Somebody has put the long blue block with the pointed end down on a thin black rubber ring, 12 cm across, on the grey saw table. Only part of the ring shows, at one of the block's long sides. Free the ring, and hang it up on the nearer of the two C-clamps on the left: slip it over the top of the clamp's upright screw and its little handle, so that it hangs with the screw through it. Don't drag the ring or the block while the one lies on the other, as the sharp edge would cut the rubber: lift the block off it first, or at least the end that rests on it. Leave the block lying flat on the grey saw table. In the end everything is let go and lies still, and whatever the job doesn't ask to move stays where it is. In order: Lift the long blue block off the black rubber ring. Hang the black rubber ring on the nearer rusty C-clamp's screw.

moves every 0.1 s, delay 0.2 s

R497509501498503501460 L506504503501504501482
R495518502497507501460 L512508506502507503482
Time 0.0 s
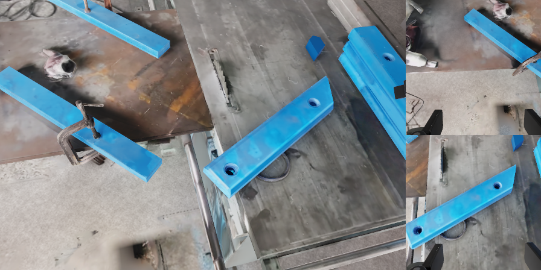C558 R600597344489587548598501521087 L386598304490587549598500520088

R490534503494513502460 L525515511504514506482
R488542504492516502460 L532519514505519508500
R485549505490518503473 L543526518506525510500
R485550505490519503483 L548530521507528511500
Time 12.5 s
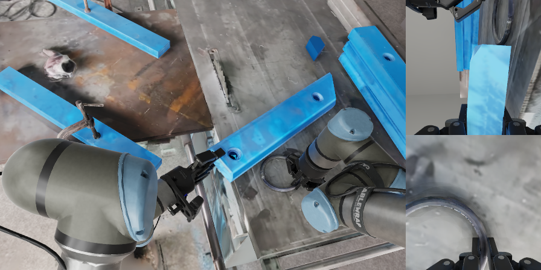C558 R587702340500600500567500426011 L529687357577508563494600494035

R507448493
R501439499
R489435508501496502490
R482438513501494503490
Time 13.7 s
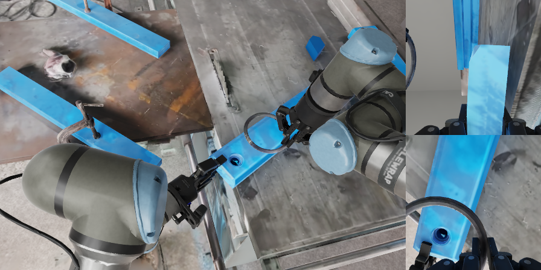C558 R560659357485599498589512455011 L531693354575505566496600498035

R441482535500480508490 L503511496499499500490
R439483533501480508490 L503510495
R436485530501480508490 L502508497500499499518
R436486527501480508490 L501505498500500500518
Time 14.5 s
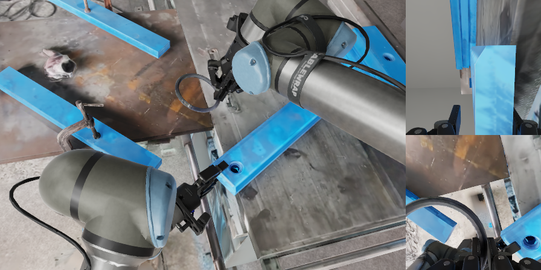C558 R515648378469594489595532504011 L533697352574503567497600498053

R430492510501480508490 L478501481
R429493507501480508490 L473500477
R429494503500480508490 L470501474
R429495501500480508490 L471501474
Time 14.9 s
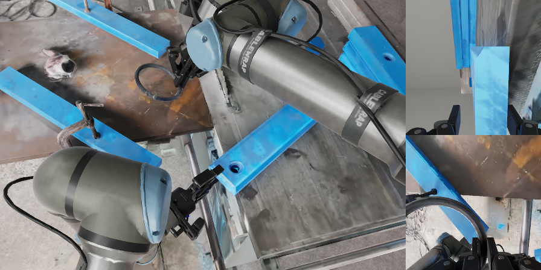C558 R493645382464591482588540525011 L528697348574504567497600498053

R436497499500482507490 L477501480
R444498498501484506490 L483503485
R461498498501489505490 L492503493
R472498499501493503490 L497504496
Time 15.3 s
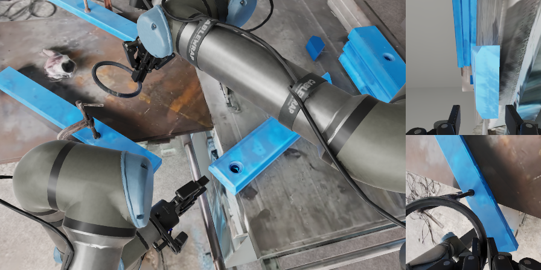C558 R466644382461588472574548547011 L518696339574504567497600498053

R488499499500497502490 L500504499
R494499499 L500504499
L500503499
L500503499
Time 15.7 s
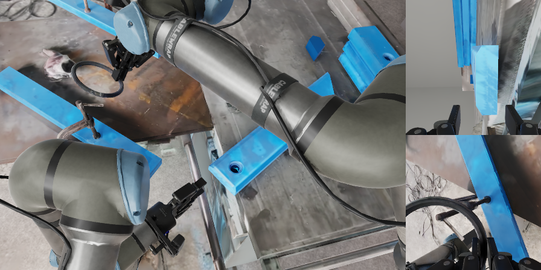C558 R459644382460587470570550551011 L517696338574504567497600498053

L500503499
L500502500
hold
hold
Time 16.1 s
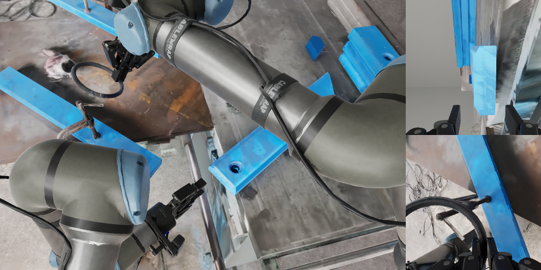C558 R459644382460586470569550551011 L517696338574504567497600497053

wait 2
R496508498
R492517497
R487530493499500501490
R485538492
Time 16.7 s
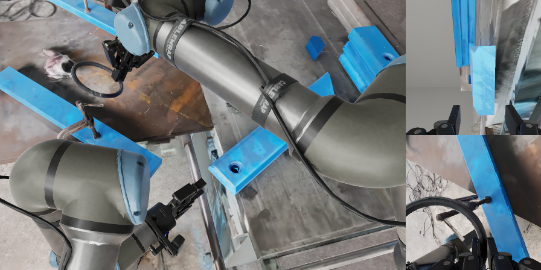C558 R458644382459586470569550552011 L517697338574504567497600497053

R483541491497500502490
R483541493497500502490
R485539495497500503490
R487537497497499503490
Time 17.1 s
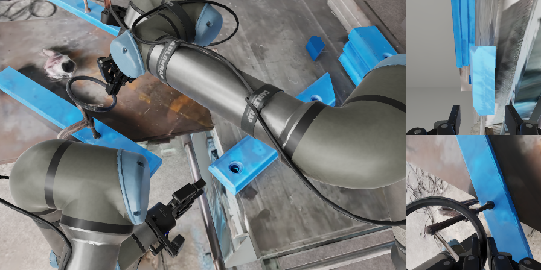C558 R453656379457585469568553551011 L517697338574504567497600497053

R490534499496499504490
R492534500496499504490
R495533501496500505490
R497533501496500505490
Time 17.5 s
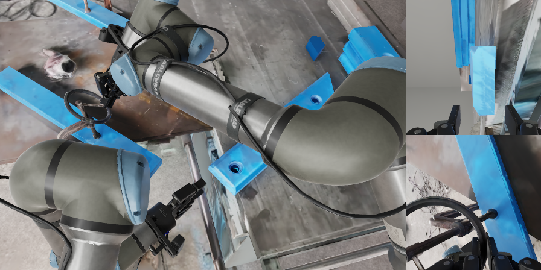C558 R448669379453581465565559549011 L517697338574504567497600497053

R499532501495500505490
R500532501495500505490
R501529500495500505490
R501526500496500504490
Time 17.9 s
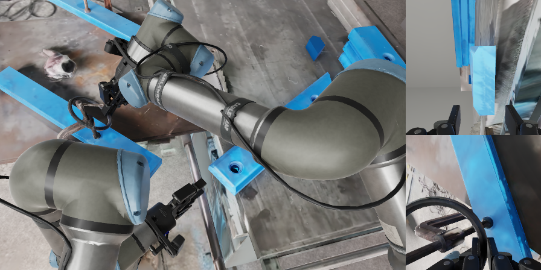C558 R447678379448576462561564546011 L517697338574504567497600497053

R501521500497500503490
R501518500497500502490
R501511499498500502519
R501507499499500501519
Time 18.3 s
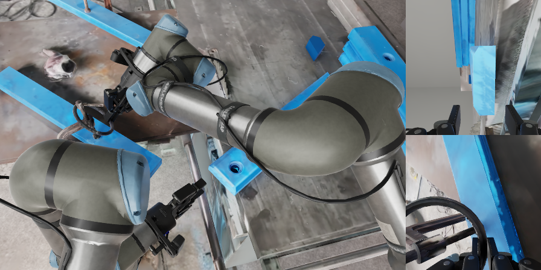C558 R447686380444572459557570543011 L517697338574504567497600497053

R500504499500500500519
R500503499500500499510
R501503499
R500502499
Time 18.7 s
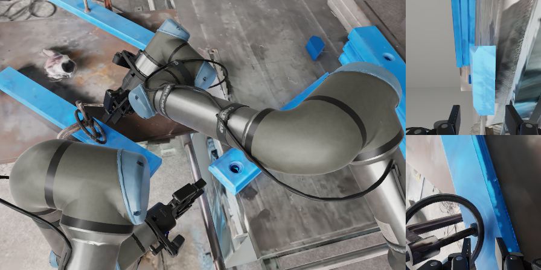C558 R447687380443571458556571542030 L517697338574504567497600497053

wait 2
R505496503
R509490507
R518478514500500500540
R522468518500500501540
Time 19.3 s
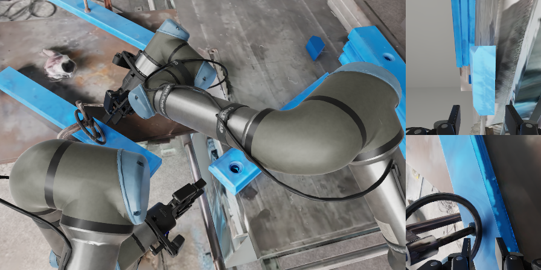C558 R448687380444571458557570542030 L517697338574504567497600497053

R525465519500500501540
R524467518500500501540
R518475514500500500532
R513481511500500500520
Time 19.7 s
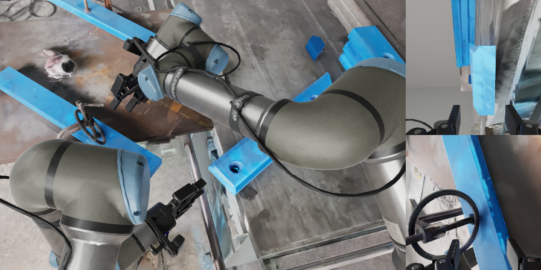C558 R456678385444571457557571542061 L517697338574504567497600497053

R506490505501500500508
R503494503
R500497500
R500498500
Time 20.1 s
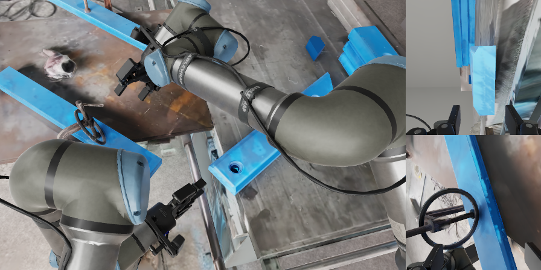C558 R460673389444571457557571542087 L517697338574504567497600497053

R500498500
R500498500
hold
hold
hold
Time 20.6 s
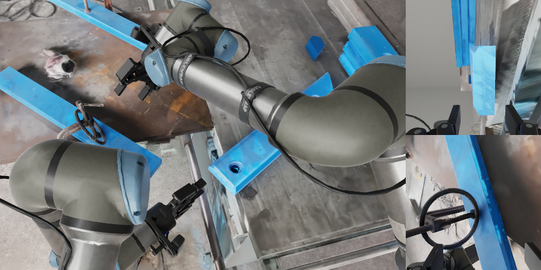C558 R460672389444571458557571543087 L517697338574504567497600497053

hold
hold
hold
hold
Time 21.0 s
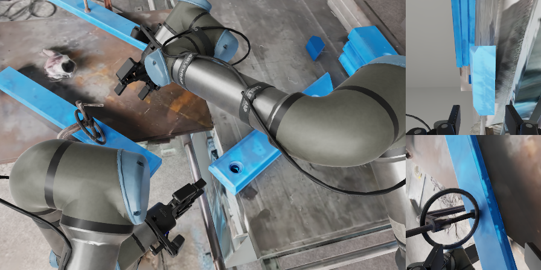C558 R460672389443571458557571543087 L517697338574504567497600497053

hold
hold
hold
hold
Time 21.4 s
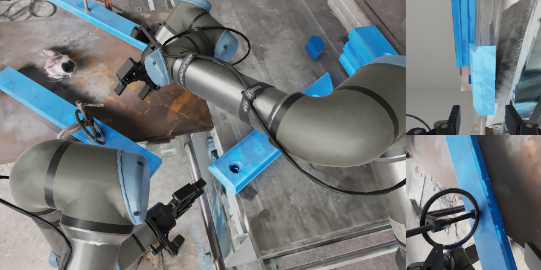C558 R460672389443571458557571543087 L517697338574504567497600497053

hold
hold
hold
hold
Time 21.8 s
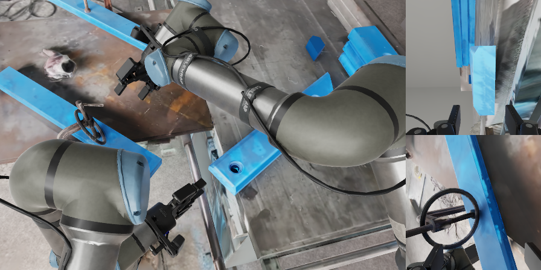C558 R460672389443571458557571543087 L517697338574504567497600497053

done
